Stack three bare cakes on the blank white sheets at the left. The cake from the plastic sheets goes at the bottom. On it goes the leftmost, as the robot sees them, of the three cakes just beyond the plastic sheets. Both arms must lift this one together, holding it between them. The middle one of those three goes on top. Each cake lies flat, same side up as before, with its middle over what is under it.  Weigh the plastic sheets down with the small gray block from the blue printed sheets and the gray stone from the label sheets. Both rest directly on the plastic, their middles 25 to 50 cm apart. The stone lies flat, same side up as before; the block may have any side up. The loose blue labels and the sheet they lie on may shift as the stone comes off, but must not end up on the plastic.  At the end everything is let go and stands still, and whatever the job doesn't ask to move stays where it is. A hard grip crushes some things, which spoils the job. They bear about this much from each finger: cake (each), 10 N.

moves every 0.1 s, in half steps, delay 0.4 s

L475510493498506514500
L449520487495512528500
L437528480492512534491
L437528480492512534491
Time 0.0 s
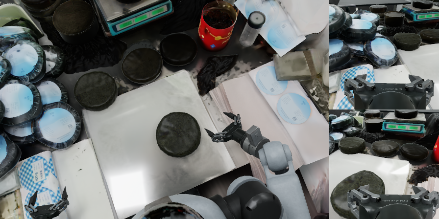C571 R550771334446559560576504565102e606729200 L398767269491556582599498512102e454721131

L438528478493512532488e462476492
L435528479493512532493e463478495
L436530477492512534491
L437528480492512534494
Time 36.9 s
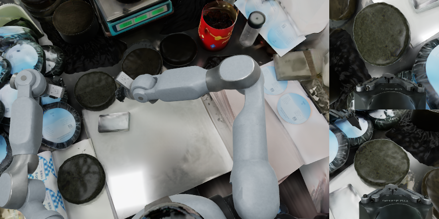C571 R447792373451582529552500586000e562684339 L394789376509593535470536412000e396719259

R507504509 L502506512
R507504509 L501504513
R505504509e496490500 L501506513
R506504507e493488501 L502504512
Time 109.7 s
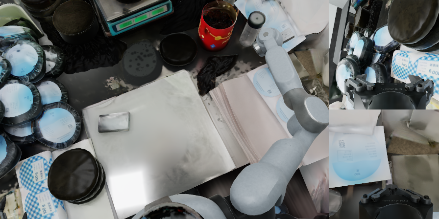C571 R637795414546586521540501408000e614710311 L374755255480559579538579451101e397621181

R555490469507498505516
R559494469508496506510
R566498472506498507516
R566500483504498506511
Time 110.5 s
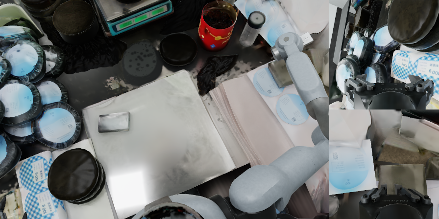C571 R648788407538588528542511410025e627701299 L374755255480559579538579451101e397621181

R571504511506502507516
R566508509504502506511
R544520508503502503507
R525534507
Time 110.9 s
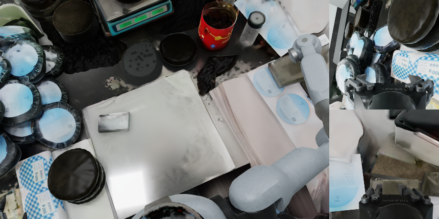C571 R660789408535589530543514411040e628699298 L374755255480559579538579451101e397621181

R507542503
R504542502
R493526497
R482514492
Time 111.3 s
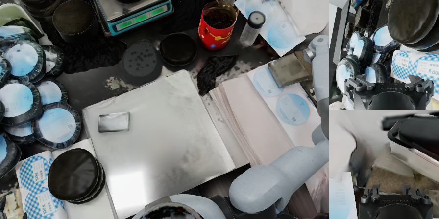C571 R671792409533589533542517411053e626701300 L374755255480559579538579451101e397621181

R476506490
R474502489
R472500488
R472500488
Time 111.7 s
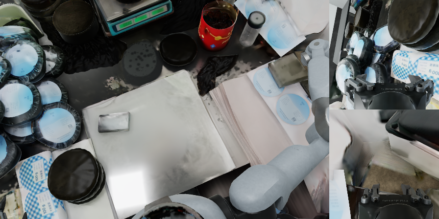C571 R670798409532589533541518411053e625704301 L374755255480559579538579451101e397621181

R468502489
R458504491e508502486
R457506495e505506489
R457510495
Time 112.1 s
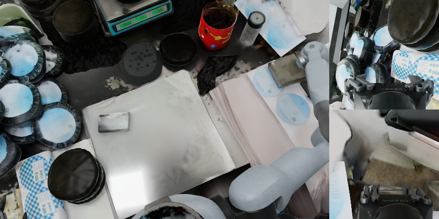C571 R667798407533589532541517410053e627703298 L374755255480559579538579451101e397621181

R462514497
R468516499497496503500
R483512504496496505500
R498508510498496506500
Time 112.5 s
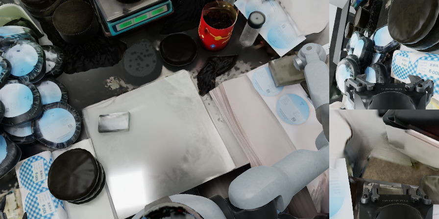C571 R665796405535588533540517410054e629702296 L374755255480559579538579451101e397621181

R508500512
R519488512
R510472507
R496462500
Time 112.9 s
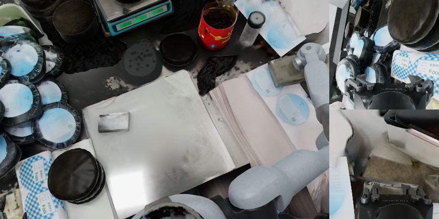C571 R665797406533589532541517411054e629702296 L374755255480559579538579451101e397621181

R478472495498502488500
R475488492495502481500
R464502493496498485500
R474502495497498486500
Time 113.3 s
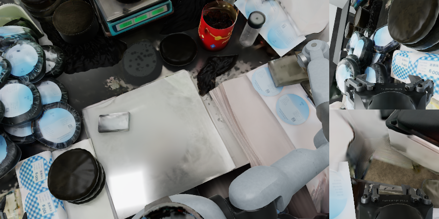C571 R666792407532589532541517411054e628702297 L374755255480559579538579451101e397621181

R483502495497500488500
R481506494498500490500
R482504497499500491500
R484504496497500492500
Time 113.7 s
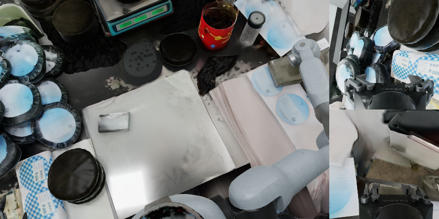C571 R663790405542585530542511410054e629701296 L374755255480559579538579451101e397621181

R484506496497500492500
R486502498499500493500
R489502500
R493500501
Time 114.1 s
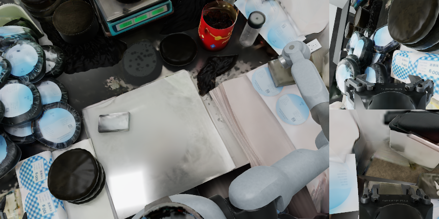C571 R660790404549582529542507409054e629701296 L374755255480559579538579451101e397621181

hold
hold
hold
hold
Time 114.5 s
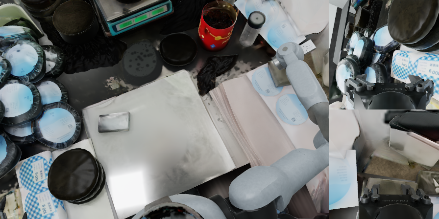C571 R659791403552581528542504409054e628703297 L374755255480559579538579451101e397621181

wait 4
R497506501
R497510503
R498516504
R503518503
R504518500
R502522496
R502526496
R502528496
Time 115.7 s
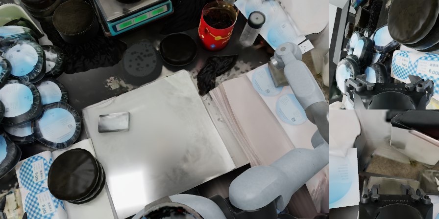C571 R658792405553580528542504409054e627704298 L374755255480559579538579451101e397621181

R500528496
R496530494
R496530494
R496530494
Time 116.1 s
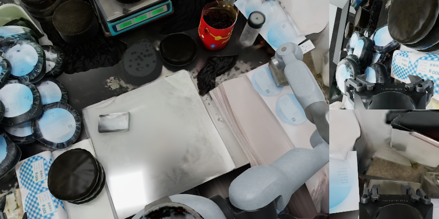C571 R660793406553579529541505409054e626705298 L374755255480559579538579451101e397621181

R494530493
R493530495
R491530496
R490528498
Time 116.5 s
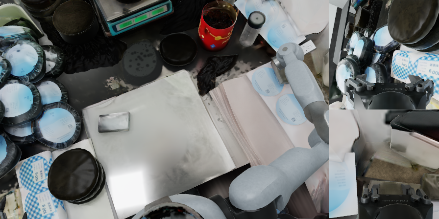C571 R662794406554579529541505409054e626706299 L374755255480559579538579451101e397621181

R490528498
R490528498
R486528496
R486528496
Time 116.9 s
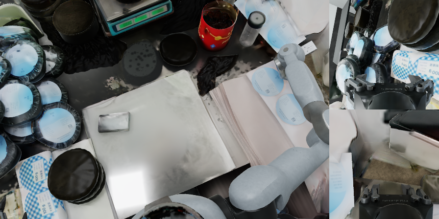C571 R664796406554579529541505409054e625707300 L374755255480559579538579451101e397621181

R484530496
R482530497
R480532496
R478536495
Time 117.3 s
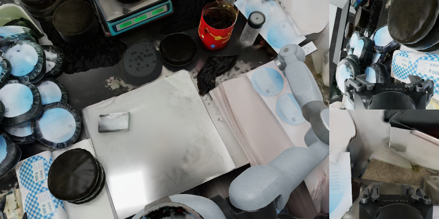C571 R665798407554579528541505409054e624708300 L374755255480559579538579451101e397621181

R476534494496498505500
R475532493496498505500
R473530493496496505500
R471530492496496505500
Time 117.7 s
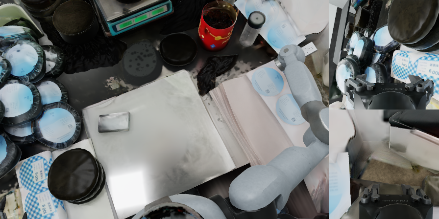C571 R666799407554579529541505409054e623708301 L374755255480559579538579451101e397621181

R471530492496496505500
R471530492496496505500
R471530492495496507500
R471530492495496507500
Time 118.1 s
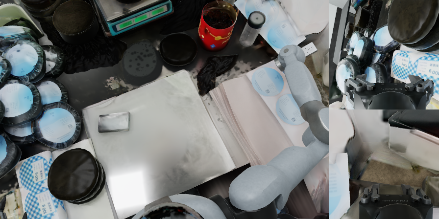C571 R667799407555579529540505409054e623709301 L374755255480559579538579451101e397621181

R478518495495496507500
R484506497496496505500
R489490500496498505500
R497476503
R504452506496496500500
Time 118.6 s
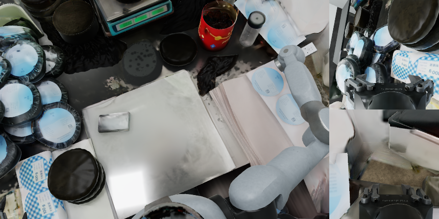C571 R667800407555579529541505409054e623709301 L374755255480559579538579451101e397621181

R512430503493492495500
R506414502491486492500
R496410500486480487500
R482422497482476486500
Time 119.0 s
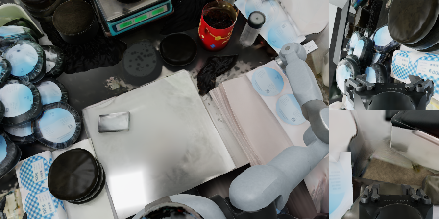C571 R665796407552581527542502410054e624706301 L374755255480559579538579451101e397621181

R473440493482476486500
R467458490480472485509e509490489
R463468489481470483509
R459480485480470485513
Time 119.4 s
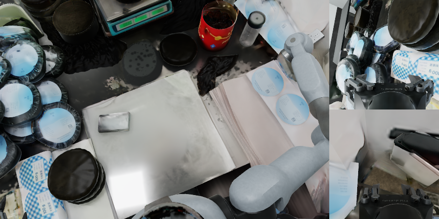C571 R666781407555579526552492415054e627701299 L374755255480559579538579451101e397621181

R456484481478470484509
R458488482477470482512
R456492486478470484508
R458494486478470484511
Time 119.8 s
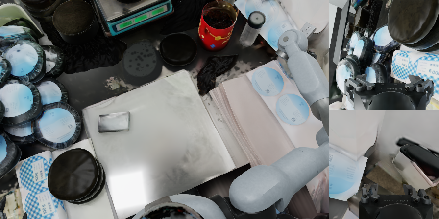C571 R659772405559577526565474429062e629698298 L374755255480559579538579451101e397621181

R462494486478470484507
R461500485477470483500e501456513
R463500484477472483500
R465502485475472483500
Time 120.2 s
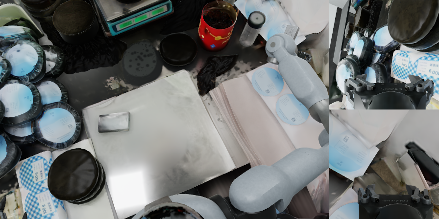C571 R650770402562574527574456449076e629696297 L374755255480559579538579451101e397621181

R466504483472468479500e473398547
R465508481469466476500e457382560
R466508479465462474500e441376568
R486496483474474478500e449394552
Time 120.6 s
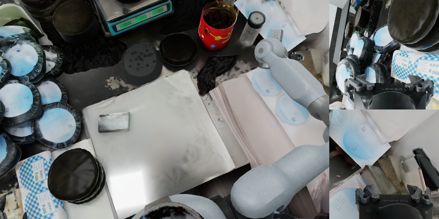C571 R642771399564571528577442472081e628688301 L374755255480559579538579451101e397621181

R499490482476476479500e449410543
R497492488480480481500e452432536
R487504490484482487500
R489506495490490493500
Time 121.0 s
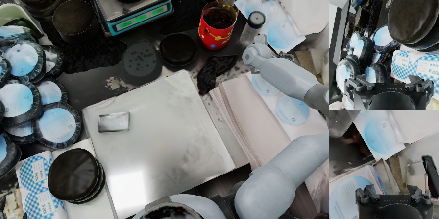C571 R634774398565570529574434493081e623676308 L374755255480559579538579451101e397621181

R492508492491494496500e467472521
R489504495492492494500e461466525
R490502498492490494500
R490506493491492496500
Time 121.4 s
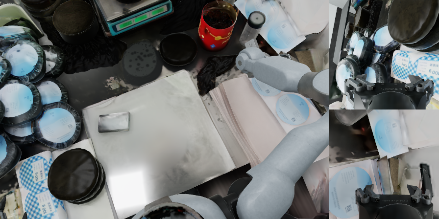C571 R632773396569566530566426512081e614663316 L374755255480559579538579451101e397621181

R492506494492492494500e463476521
R489508495492492494500e452470525
R494502498495494496500
hold
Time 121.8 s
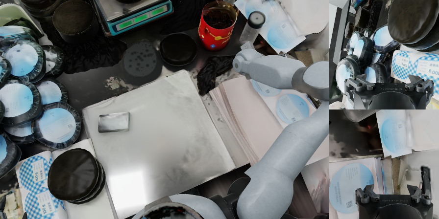C571 R630774395570565530563424519081e608659319 L374755255480559579538579451101e397621181

R502502496e487490505
R500502496e487490505
hold
hold
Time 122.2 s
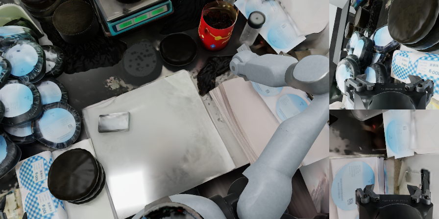C571 R628775395570564531559423525081e603656322 L374755255480559579538579451101e397621181

hold
hold
hold
hold
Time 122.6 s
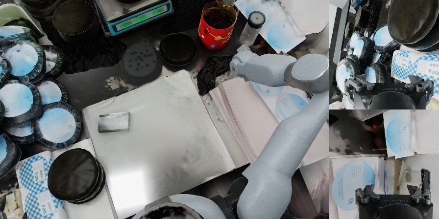C571 R628775395570564531560424525081e602655322 L374755255480559579538579451101e397621181

hold
hold
hold
R520514504
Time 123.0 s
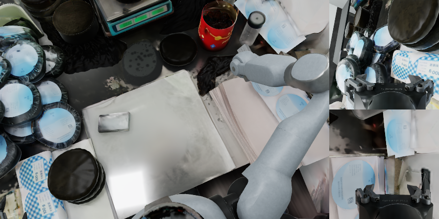C571 R628775394570564530560424525081e601655323 L374755255480559579538579451101e397621181

R538528508499498497500
R555534504498500495492e477512518
R555534504499500497492e466510523
R549524512500500496492
R546524509
R537526511
R534526512e482522516
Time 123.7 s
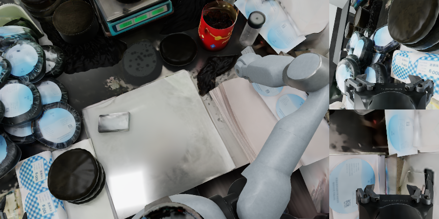C571 R635781396570565531559424526077e600657324 L374755255480559579538579451101e397621181

R534526512e480522516
R534522512
R530520511501500498494
R527518509501500498494
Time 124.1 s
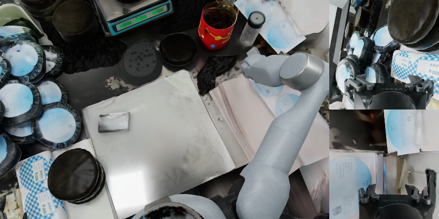C571 R643787398570564530559423526072e596662328 L374755255480559579538579451101e397621181

R516510504501500498475
R506506501500500500478
R502502501500500500465
R503502499500500500476e487500505
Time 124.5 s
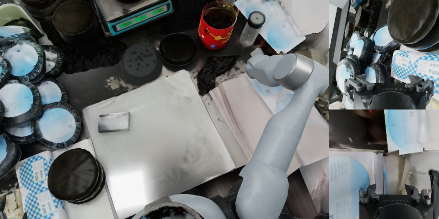C571 R648791400571563531558423526067e594665329 L374755255480559579538579451101e397621181

R503502499500500500467e486500507
R501504498498500499471
R502504496498500499464
R502504496500500500464
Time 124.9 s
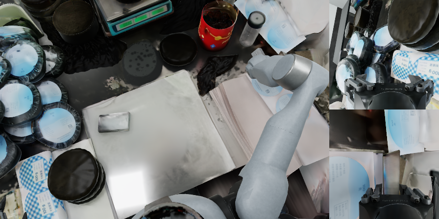C571 R648791401571563531558423525038e594666330 L374755255480559579538579451101e397621181

R500500496500500500464
R498496495
R494484493
R490470493
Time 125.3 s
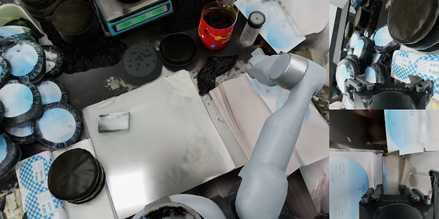C571 R649791401571563531558422526037e592666330 L374755255480559579538579451101e397621181

R489452495
R491436501
R496422505
R497414507504500495490
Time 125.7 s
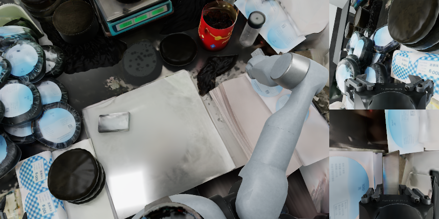C571 R647790399570564531558423526037e593664330 L374755255480559579538579451101e397621181

R497410507504500495490
R494412508504498495490e515446470
R502438512504498495490e511468479
R506466516504498495490
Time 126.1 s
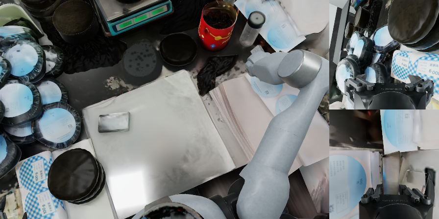C571 R643779397570566529560424527037e595654326 L374755255480559579538579451101e397621181

R511480511502500494490
R511482511504500495490
R510482513504500495490
R509480515504498495490
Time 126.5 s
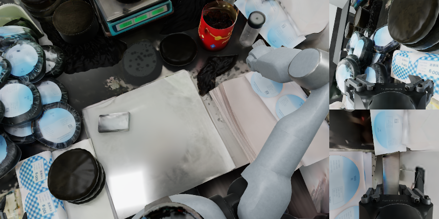C571 R642770396569566530560425527037e597647322 L374755255480559579538579451101e397621181

R507482514
R504486510
R502492505
R500496504
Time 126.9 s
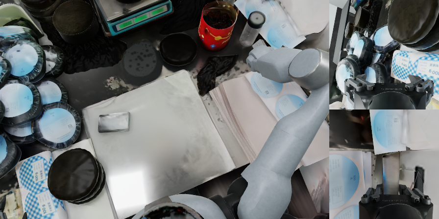C571 R642770396570565530559424527037e597647322 L374755255480559579538579451101e397621181

hold
hold
hold
hold
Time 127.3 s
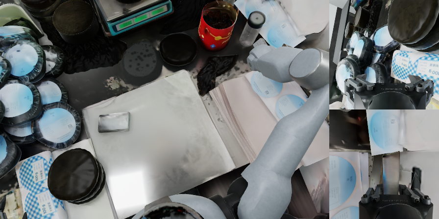C571 R643768397571564531558423526037e597647322 L374755255480559579538579451101e397621181

R472500495501488498490
R442498488501478498490
R422502480500472500490
R423504476500472500490
R428504476500472500490
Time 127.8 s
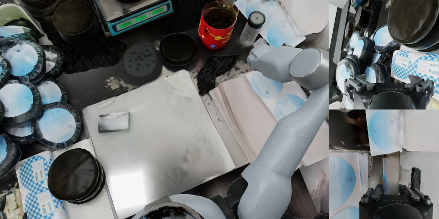C571 R642768398570562534556422527037e597646321 L374755255480559579538579451101e397621181

R426504475500472500490
R425502477500472500490e514490487
R425502477500472500490e517494486
R426506475499474502490
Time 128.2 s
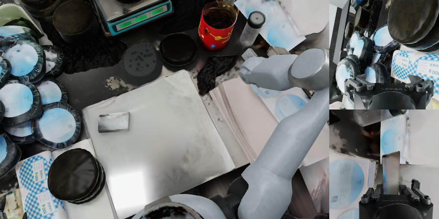C571 R627767395563561548549421537037e597642319 L374755255480559579538579451101e397621181

R424506474499474502490
R426502475500472500490
R424500479500472500490e507500494
R425502477500472500490e510504496
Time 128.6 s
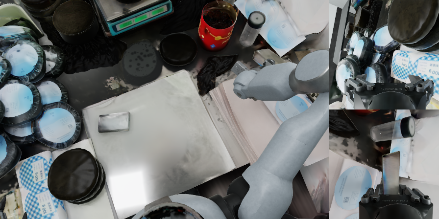C571 R614767393554560559541420544037e598640318 L374755255480559579538579451101e397621181

R426504475502472501490
R426504475502472501490
R429506474498474499490
R429510472498474499490
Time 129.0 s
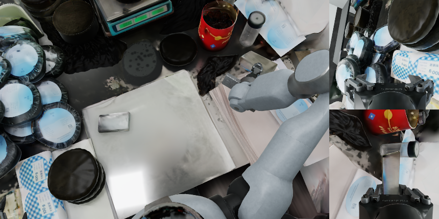C571 R598766390539558571528419551037e597639317 L374755255480559579538579451101e397621181

R427508473500472500490e505512504
R427512471500472500490e509516504
R430514470500474500490
R433518469497474501490
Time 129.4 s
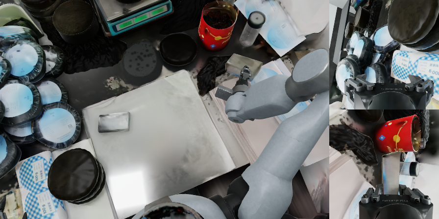C571 R585766387527557578519418554037e596639318 L374755255480559579538579451101e397621181

R430518470499474502490
R433520469499476502490e498522514
R434522465497476501490e501526513
R434522465498476504490
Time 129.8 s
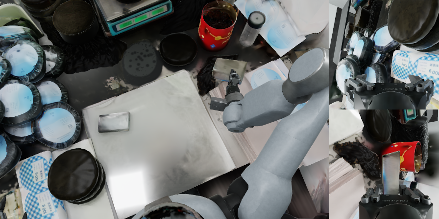C571 R569768383508556583505417555037e595642320 L374755255480559579538579451101e397621181

R433524467499476502490
R434528465499476502490
R432528465498476504490e490532518
R437528464497476503490e493532517
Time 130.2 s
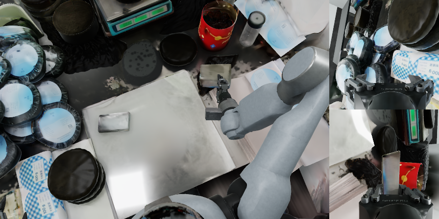C571 R557771378495555583496417555037e593645323 L374755255480559579538579451101e397621181

R438528467497478501490
R441532466499478502490
R434530465499476502490
R436528466499476502490
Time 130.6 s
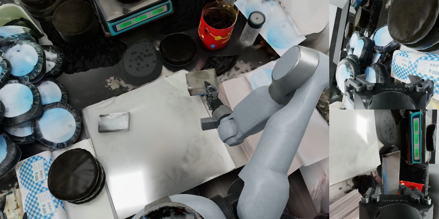C571 R542776372477554581486416553037e588651328 L374755255480559579538579451101e397621181

R436528466499476502490e483532514
R442528469499476502490e488532512
R451532473499476502490
R467536480497486501490
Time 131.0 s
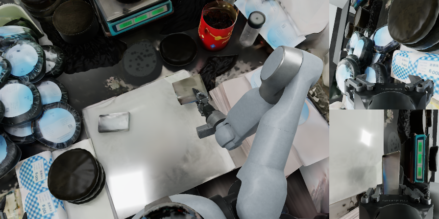C571 R531781367465554576478416550037e584657332 L374755255480559579538579451101e397621181

R478538484
R489536491
R492532494
R499526497
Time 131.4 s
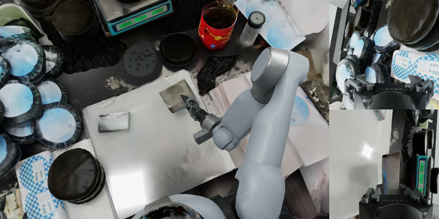C571 R519787361451553569470415544037e579664335 L374755255480559579538579451101e397621181

R500520496
R499518493
R503524488
R506528485
